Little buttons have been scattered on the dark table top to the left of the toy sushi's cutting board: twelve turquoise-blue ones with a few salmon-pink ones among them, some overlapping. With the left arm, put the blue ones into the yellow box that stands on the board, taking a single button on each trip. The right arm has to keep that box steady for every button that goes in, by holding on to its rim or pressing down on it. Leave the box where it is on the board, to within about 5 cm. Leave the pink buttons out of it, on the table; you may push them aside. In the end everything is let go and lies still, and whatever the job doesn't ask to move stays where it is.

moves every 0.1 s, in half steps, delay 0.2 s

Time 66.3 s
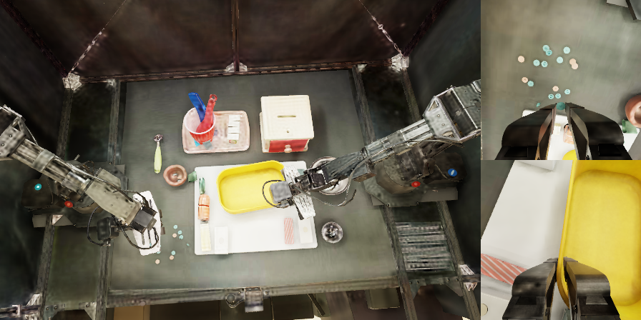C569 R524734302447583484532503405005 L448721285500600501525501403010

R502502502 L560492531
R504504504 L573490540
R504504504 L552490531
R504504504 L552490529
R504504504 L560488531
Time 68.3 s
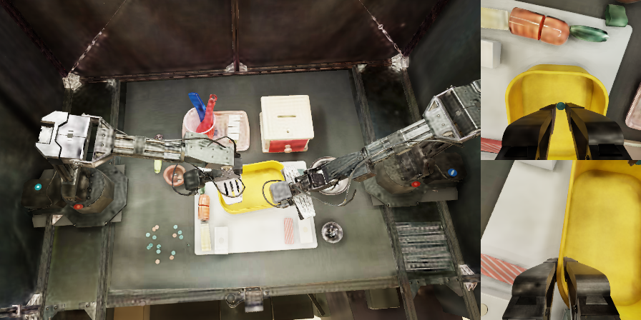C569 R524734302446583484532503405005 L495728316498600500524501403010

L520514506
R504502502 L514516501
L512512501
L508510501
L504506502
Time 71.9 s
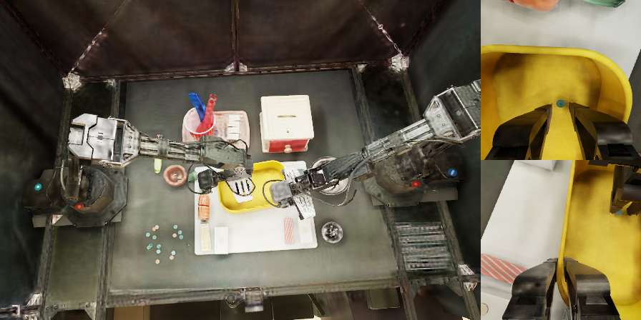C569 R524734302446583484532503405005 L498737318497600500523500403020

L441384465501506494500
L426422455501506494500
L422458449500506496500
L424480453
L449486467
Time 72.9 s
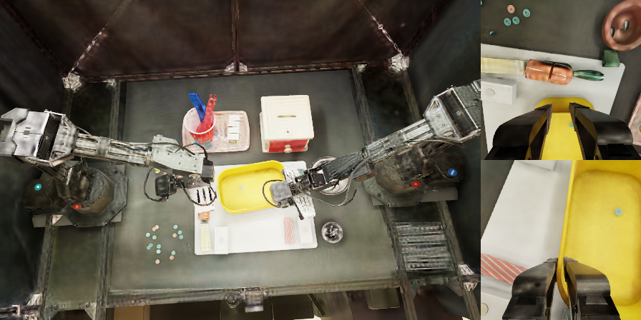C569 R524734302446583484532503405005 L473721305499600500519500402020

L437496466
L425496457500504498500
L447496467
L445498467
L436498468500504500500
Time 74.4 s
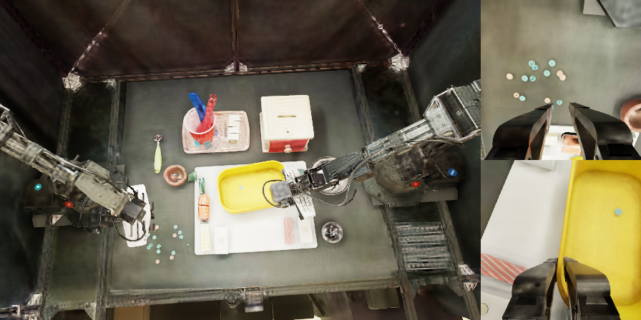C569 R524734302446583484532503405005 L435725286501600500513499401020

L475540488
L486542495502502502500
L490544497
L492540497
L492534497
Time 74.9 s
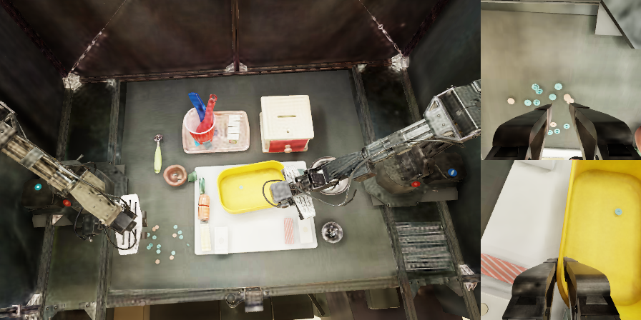C569 R524734302446583484532503405005 L430735283501600499511499401020

L492528497
L492524497502502502500
L492524499
L494522499
L490522499
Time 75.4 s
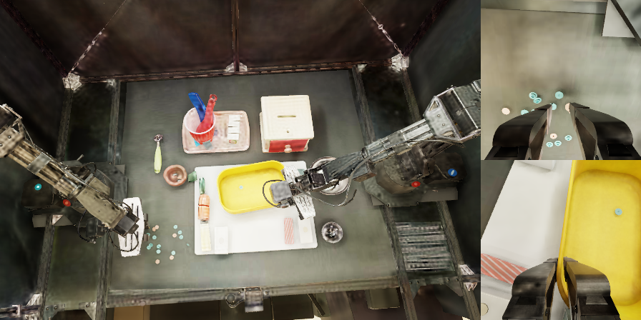C569 R524734302446583484532503405005 L430739282501600499511499401020

L492518499
L492512497
L492508499
L494506499
L494506501
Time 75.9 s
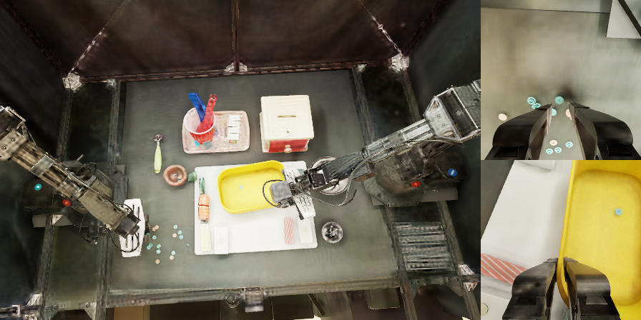C569 R524734302446583484532503405005 L429741282501600499510499401020

L494506499
L494506499
L494506501
L494506501
L494506501
L494506501
L494506501
L494506499
L494506501
L494506499
L492510497
L492516497
L490518497
L492522499
L492522499
L492518501
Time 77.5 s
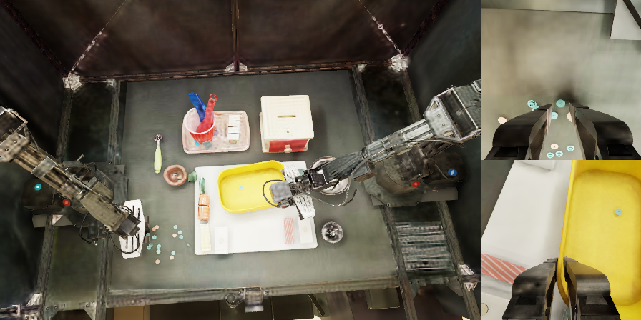C569 R524734302446583484532503405005 L429743282501600499510499401020

L494510501
L494508499
L494508499
L494508499
L494508499
L494508499
L494508499
L494508499
L494508499
L494510499
L494510499
L494508499
L494508499
L494508499502502502480
L492510501502502502480
L492504499502502502491
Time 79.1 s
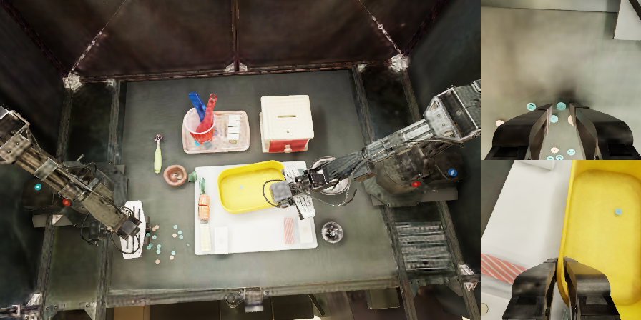C569 R524734302446583484532503405005 L429744282501600499510499401010

L492504501502502502491
L492504501502502502491
L494470503502496502491
L494434503502490502491
L517406508500486502491
L537394513500484500491
L566406530500480500491
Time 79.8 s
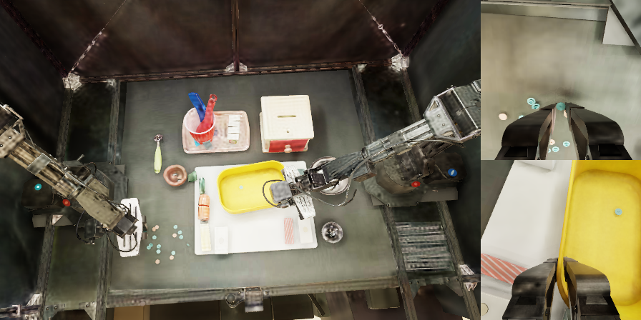C569 R524734302446583484532503405005 L430733283500600500516500401010

L583420537500482500491
L589448540500484500491
L581472537500486502491
L577484533500488502491
L578492531500488502491
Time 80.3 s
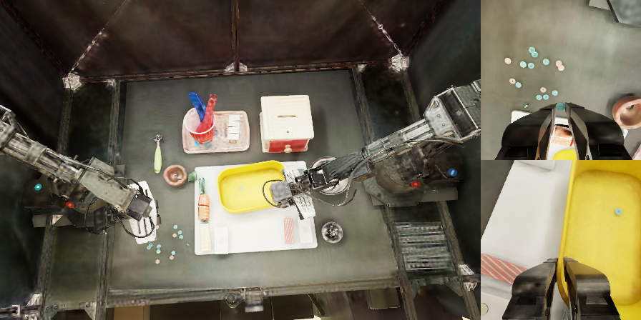C569 R524734302446583484532503405005 L445720290501600500527500404010

L578496531500488500491
L579498533500488500491
L580498531500490500491
L579498533500490500491
L579496533500490500491
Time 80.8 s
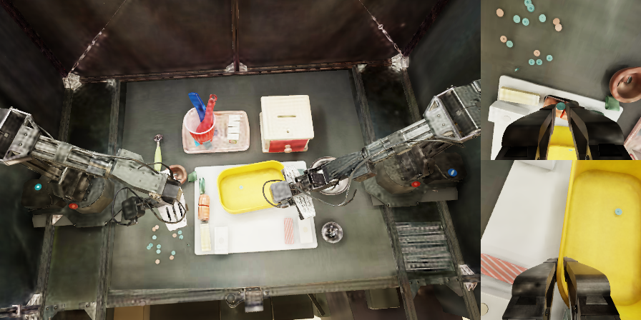C569 R524734302446583484532503405005 L463719298500600500536500407010

L579496533498488500491
L579496535500488498491
L579496535500488498491
L579498533500490500491
L581498535500490500491
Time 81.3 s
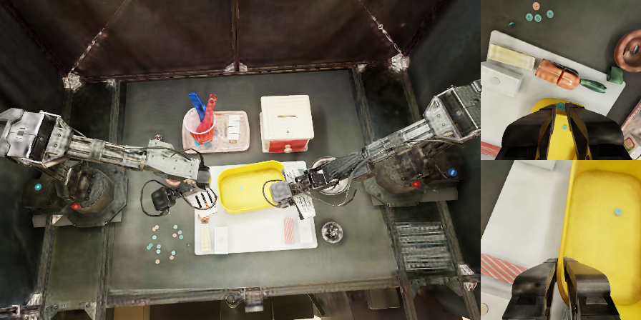C569 R524734302446583484532503405005 L479720306499600500544500410010

L579498535500488498491
L573514532500488498491
L568530530500488498491
L560536525500490498491
L543522516500492498491
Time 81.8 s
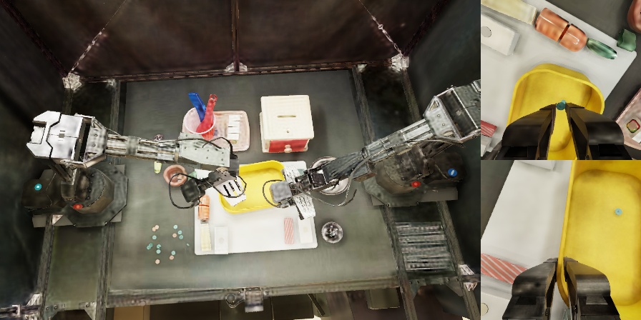C569 R524734302446583484532503405005 L493723313498600500550501414010

L529520509500494496491
L518524504500494496491
L514528503500494496491
L510526503500494498491
L506522501
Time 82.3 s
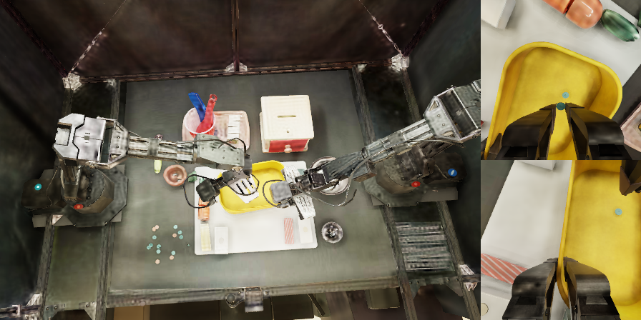C569 R524734302446583484532503405005 L499730315500600500554500416010

L504516504500494500491
L502514504
L500516502
L502514502
L502512502500496500491
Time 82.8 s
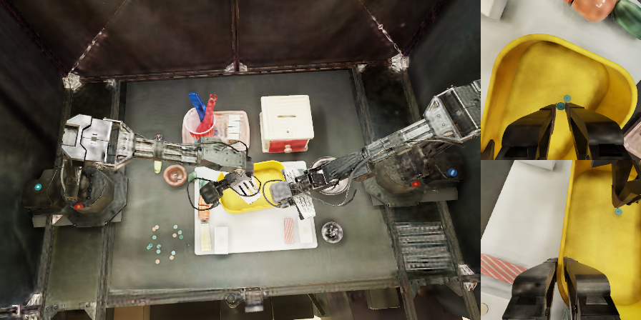C569 R524734302446583484532503405005 L500736315500600500556500417010

L502506502
hold
hold
hold
hold
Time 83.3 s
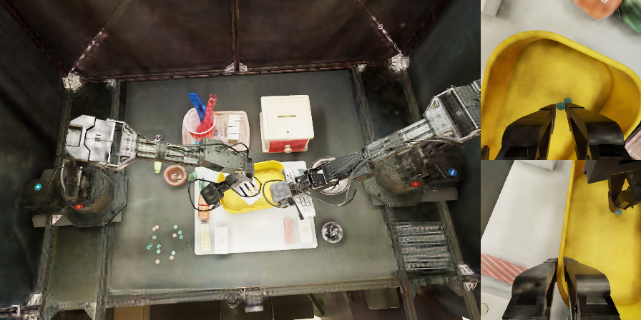C569 R524734302446583484532503405005 L500737315499600500557500418010

hold
L502496498
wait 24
L498500500500500500514
L500500502500500500511
L498500500500500500507
hold
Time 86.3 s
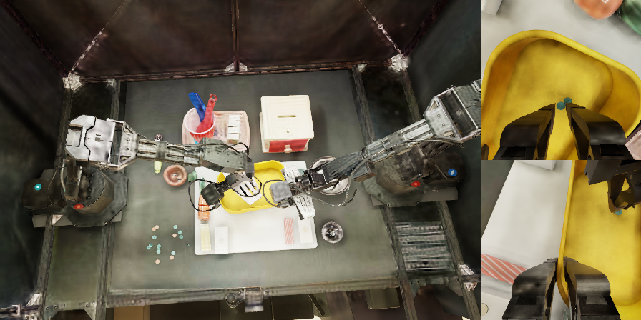C569 R524734302446583484532503405005 L500737315499600500558501418020

hold
hold
L494462499500492500500
L488422495500486500500
L462402479500484498500
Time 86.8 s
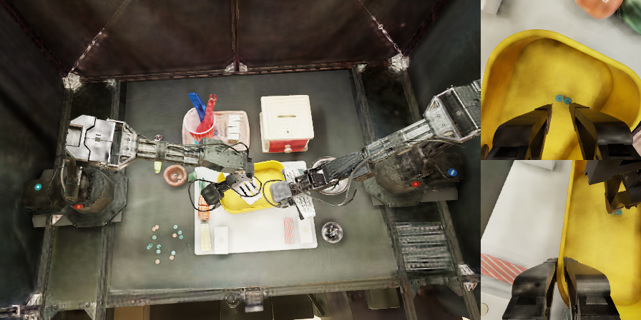C569 R524734302446583484532503405005 L500736316499600500559501419020

L437404464498484498500
L422440451498488500500
L418476451500488502500
L420496455500488502500
L446502469500494502500
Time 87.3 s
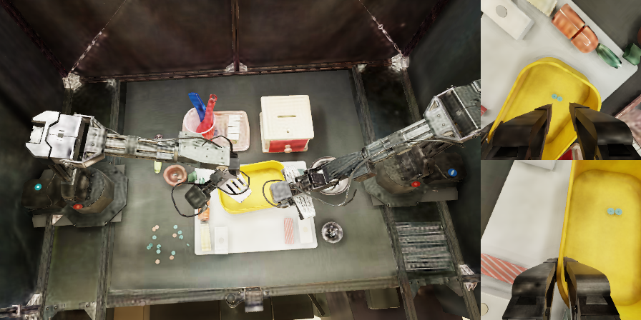C569 R524734302446583484532503405005 L486719309501600500570499429020

L446504469500496502500
L437508466500492504500
L425506457500490502500
L447506467
L444508469500494502500
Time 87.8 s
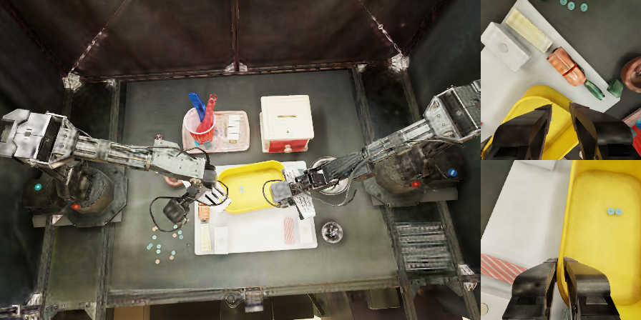C569 R524734302446583484532503405005 L475718302501600500575499434020

L435512466500492504500
L423510457500492504500
L444510469
L446510471502494504500
L434512468502490504500
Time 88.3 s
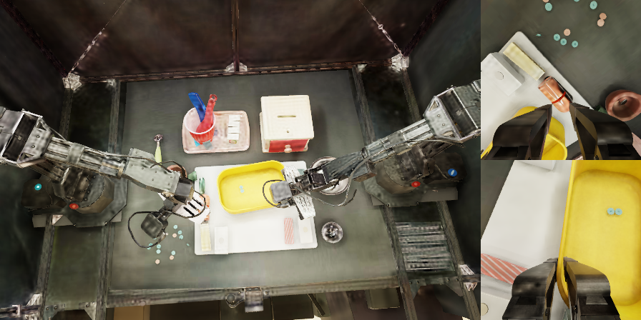C569 R524734302446583484532503405005 L463718295501600499578499438020

L423510457502492502500
L444512469
L446518473502496504500
L438528473502490504500
L427532464502490504500
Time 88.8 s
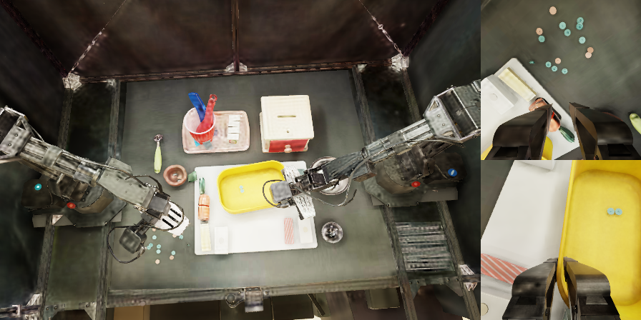C569 R524734302446583484532503405005 L450719288502600500584498446020

L448526473502496504500
L454538478502496504500
L452556480502492504500
L448564475502492504500
L460550480502496504500
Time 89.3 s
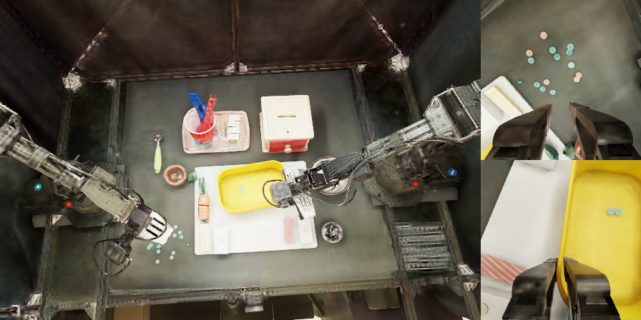C569 R524734302446583484532503405005 L439725282502600499588498452020

L475550492502496504500
L484552499504496504500
L486552499503496506500
L488548499503496506500
L486544501503496506500
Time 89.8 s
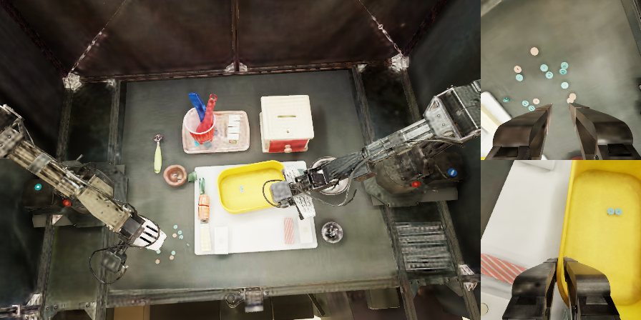C569 R524734302446583484532503405005 L436733280503600499590497456020

L486538503503498506500
L488534501503498506500
L488532503503498506500
L486532503503498506500
L486534503503498506500
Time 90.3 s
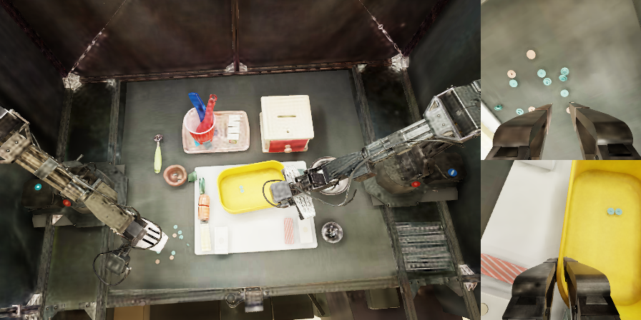C569 R524734302446583484532503405005 L435737280503600498591497458020

L486528503503500506500
L486520503503500506500
L488518505503500506500
L488516505506500505500
L488516505506502505500
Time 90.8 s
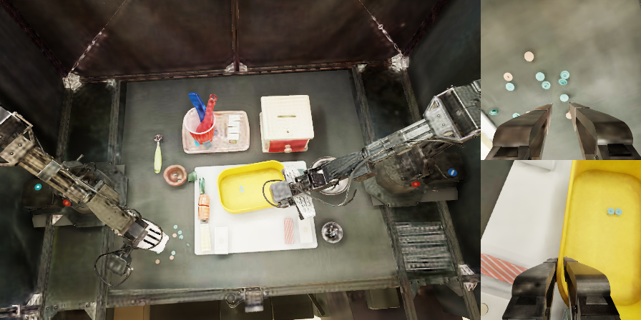C569 R524734302446583484532503405005 L435739280502600498591497459020

L488516505503502506500
L488516505503502506500
L488516505503502506500
L490516505503502506500
L487516507503500506500
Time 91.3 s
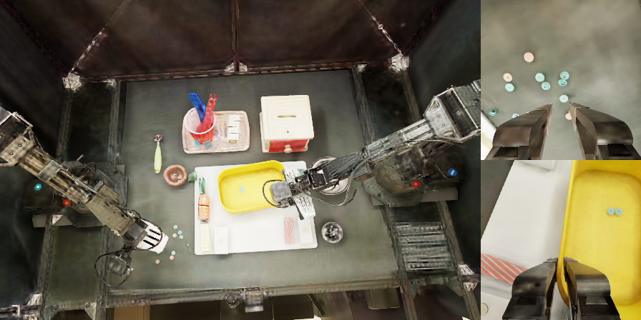C569 R524734302446583484532503405005 L435739279502600498591497459020

L490516505503500506500
L490514505504500504500
L489516507506500505500
L490514505504502504500
L490514505503502506500
L488514505503502506500
L490514505503502506500
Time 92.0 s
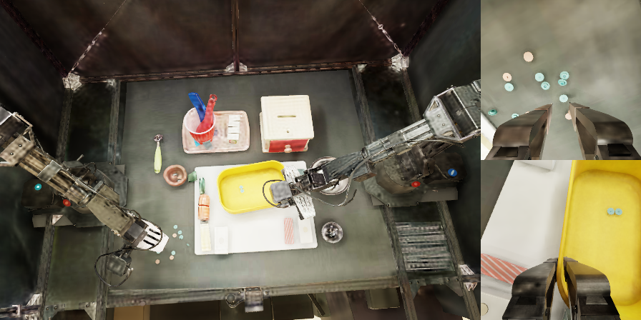C569 R524734302446583484532503405005 L435739279502600499591497459020

L490514505503502506500
L490514505504502504500
L490514505504500504500
L488522505504500504500
L488528505504502504500
L485532507503502506500
L486534505505502506500
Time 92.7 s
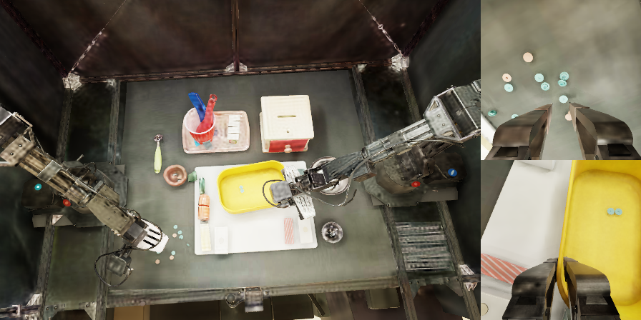C569 R524734302446583484532503405005 L435740279503600498591497459020

L486530505505500506500
L486528505503502506500
L487530507503502506500
L487526507504502504500
L488520505504502504500
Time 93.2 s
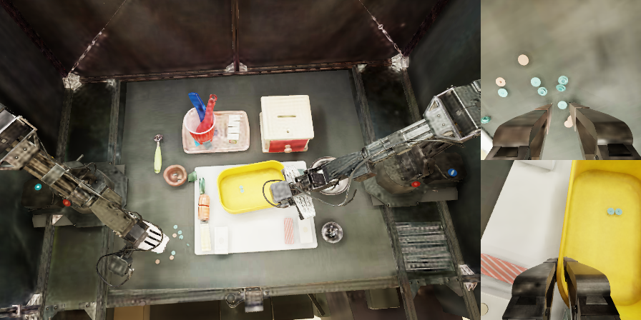C569 R524734302446583484532503405005 L435744279502600498591497459020

L489518507504502504500
L488518505504502504500
L490518505504502504500
L490518505504502504500
L488518505504502504500
L488518505503502506500
L490518505504502504500
L490518505504500504500
L487518507503500506500
L487518507503502506500
L487518507503502506500
L487518507505502506500
L487518507505500506481
L487518507503500506481
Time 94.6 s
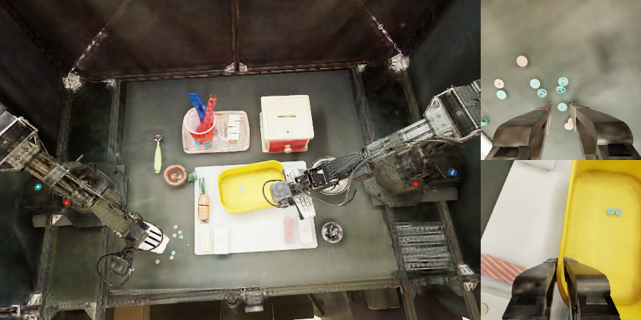C569 R524734302446583484532503405005 L434744279502600498591497458015

L485516507503500506491
L487516507504500504491
L487514509506500505491
L487514507506502505491
L487514507503502506491
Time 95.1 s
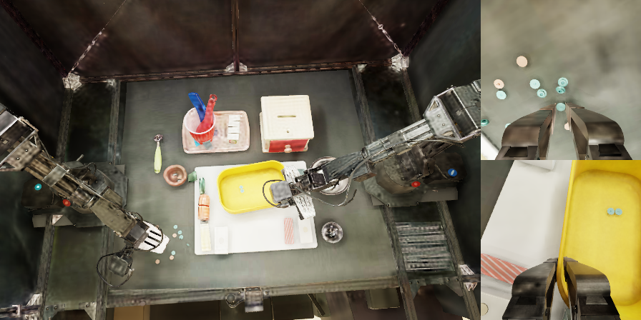C569 R524734302446583484532503405005 L434744279503600498591497459010

L487516509503502506491
L487516509503500506491
L485516507503500506491
L485516509503500506491
L487514507503500506491
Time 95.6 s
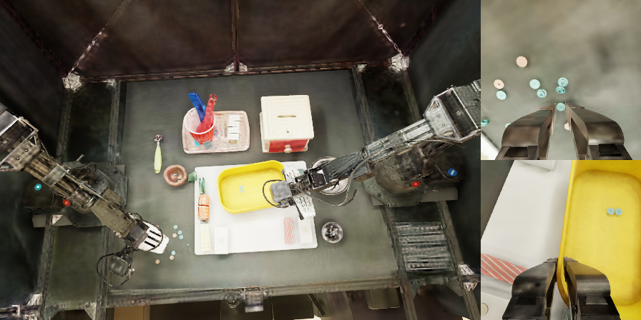C569 R524734302446583484532503405005 L434744279503600498591497459010

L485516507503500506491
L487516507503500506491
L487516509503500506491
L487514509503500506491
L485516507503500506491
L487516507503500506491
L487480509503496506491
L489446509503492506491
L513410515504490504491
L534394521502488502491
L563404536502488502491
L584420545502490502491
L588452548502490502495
